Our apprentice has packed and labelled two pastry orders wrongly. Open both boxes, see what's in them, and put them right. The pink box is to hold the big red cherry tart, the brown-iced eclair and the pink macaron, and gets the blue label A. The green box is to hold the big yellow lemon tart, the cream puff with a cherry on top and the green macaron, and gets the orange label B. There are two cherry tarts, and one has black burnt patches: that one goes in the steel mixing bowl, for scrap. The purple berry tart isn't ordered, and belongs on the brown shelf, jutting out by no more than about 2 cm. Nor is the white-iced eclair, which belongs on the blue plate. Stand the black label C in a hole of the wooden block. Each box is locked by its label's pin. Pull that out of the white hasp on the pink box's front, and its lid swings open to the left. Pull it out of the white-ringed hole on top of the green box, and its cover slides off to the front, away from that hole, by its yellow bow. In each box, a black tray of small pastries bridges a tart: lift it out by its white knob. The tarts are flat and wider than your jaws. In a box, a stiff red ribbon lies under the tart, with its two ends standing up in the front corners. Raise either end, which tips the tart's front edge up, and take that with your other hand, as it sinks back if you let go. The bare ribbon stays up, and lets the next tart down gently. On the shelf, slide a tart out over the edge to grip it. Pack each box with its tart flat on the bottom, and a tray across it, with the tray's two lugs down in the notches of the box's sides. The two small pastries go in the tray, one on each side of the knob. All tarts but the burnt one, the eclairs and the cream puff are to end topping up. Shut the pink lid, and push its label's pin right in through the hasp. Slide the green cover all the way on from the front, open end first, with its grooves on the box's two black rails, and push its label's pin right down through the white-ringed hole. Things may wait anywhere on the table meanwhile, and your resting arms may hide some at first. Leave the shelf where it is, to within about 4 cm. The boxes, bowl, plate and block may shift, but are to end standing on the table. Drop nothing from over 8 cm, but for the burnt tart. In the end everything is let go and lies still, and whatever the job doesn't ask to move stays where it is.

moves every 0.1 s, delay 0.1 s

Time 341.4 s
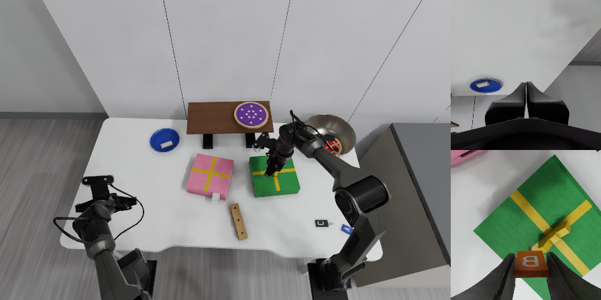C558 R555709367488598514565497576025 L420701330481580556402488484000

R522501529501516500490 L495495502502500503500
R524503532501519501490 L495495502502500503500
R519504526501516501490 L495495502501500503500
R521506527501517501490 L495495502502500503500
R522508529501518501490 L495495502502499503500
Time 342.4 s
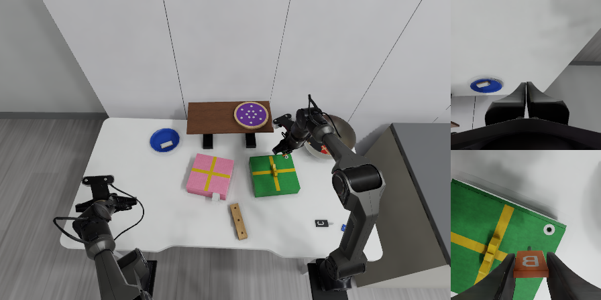C558 R569713383491598516589500545025 L420701330481580557402488484000

R511506518501509501490 L495495502502499503500
R506504514502506501490 L495495502502500503500
R504505511502504501490 L495495502502500503500
R503507509502503501490 L495495502501500503500
R503510510502504501490 L495495502502500503500
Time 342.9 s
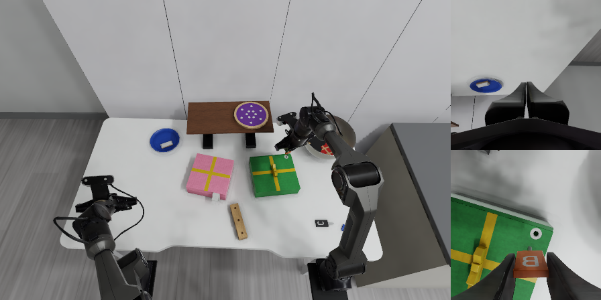C558 R571715386491598517592501540025 L420701330481580556402488484000

R503511510502504501490 L495495502502500503500
R504512508501504500490 L495495502502500503500
R503510507 L495495502502499503500
R503508506 L495495502502499503500
R503506505 L495495502502499503500
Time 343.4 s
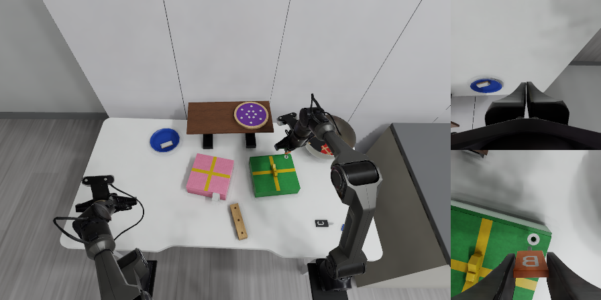C558 R572717387491598517593501538025 L420701330481580556402488484000

R503504505 L495495502502499503500
R503504505 L495495502502500503500
R503504505 L495495502502500503500
R503504505 L495495502502500503500
R503504505 L495495502502500503500
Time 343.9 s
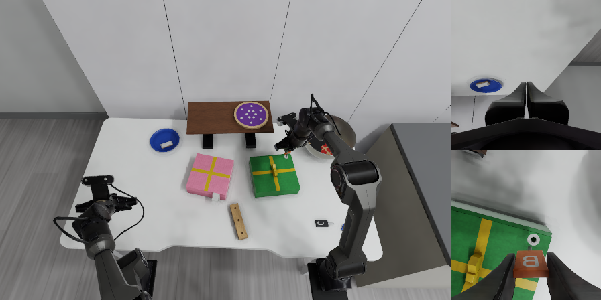C558 R572717387491598518593501537025 L420701330481580556402488484000

R502504504 L495495502502500503500
R501503502 L495495502502500503500
L496495502502499502500
L496495502
L496495502502499503500
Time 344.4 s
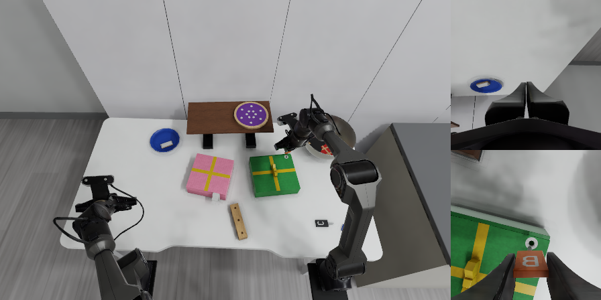C558 R572718388491598518593501536025 L420701330481580557402488484000

L495495502502499503500
R501504501 L495495502502499503500
R502507502500501500490 L495495502502500503500
R502509502 L495495502502500503500
R502509501 L495495502502500503500
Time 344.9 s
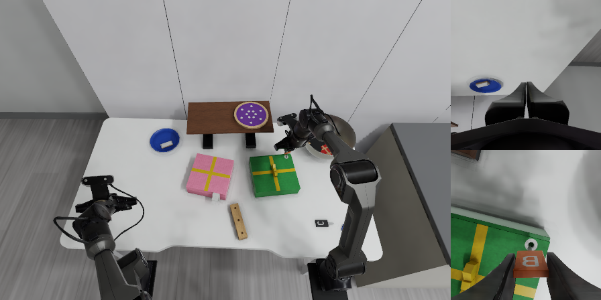C558 R572720388492598518593501536025 L420701330481580556402488484000

R501507500 L495495502502500503500
R501507501 L495495502502500503500
R501507501 L495495502502500503500
R500507501 L496495502502499503500
R500504500 L496495502
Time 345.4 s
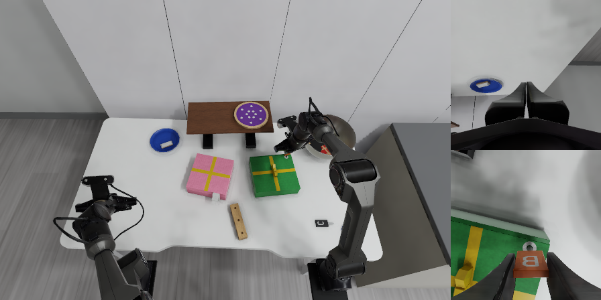C558 R572723388492598518594501535025 L420701330481580556402488484000

L495495502502499502500
L495494502502500503500
L495494502502500503500
L495495503502500503500
L495495502502500503500
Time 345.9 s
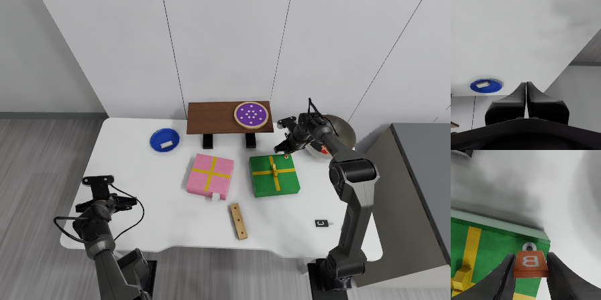C558 R572723388492598518594501535025 L420701330481580556402488484000

L495495502502500503500
L495495502502499503500
L496495503502499502500
L495495502502499502500
L495495502502500503500
L495495502502500503500
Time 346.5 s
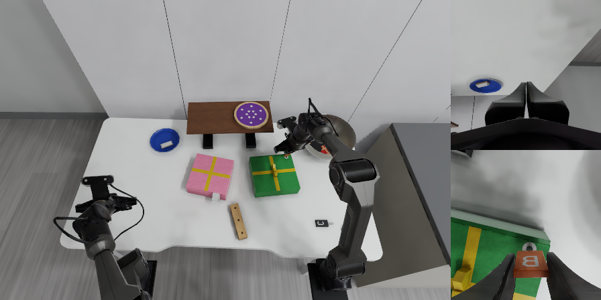C558 R572723388492598518594501535025 L420701330481580556402488484000

L496495502502500503500
R500503500 L496495502502500503500
R500506500 L495495502502499503500
R500507500 L495495502502499503500
R500508501 L495495502502499503500
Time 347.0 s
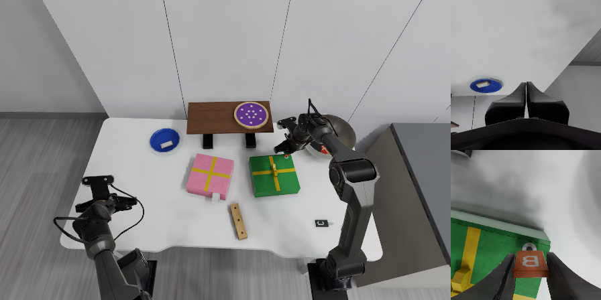C558 R572724388492598519594501535025 L420701330481580556402488484000

R500510500 L495495502502500503500
R500510500 L495494502502500503500
R500507500 L495495502502500503500
R500504500 L495495502502500503500
R500503500 L495495502502500503500
